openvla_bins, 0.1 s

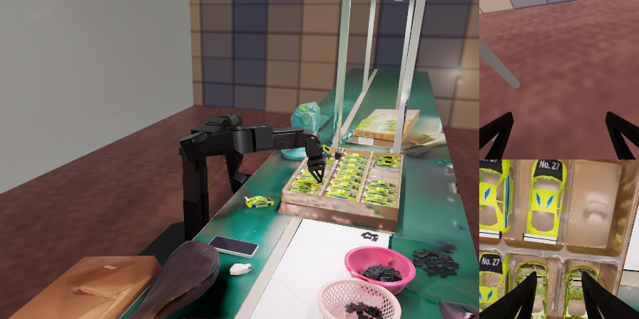R 334 77 1746, 25 93 26, -26 32 -91, 48. L 431 268 2309, 82 58 -3, -34 44 -83, 99. Base. Camera 815, 0 -94 -34

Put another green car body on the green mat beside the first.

139 128 128 128 131 129 126 128 128 128 128 128 128 253 128 128 128
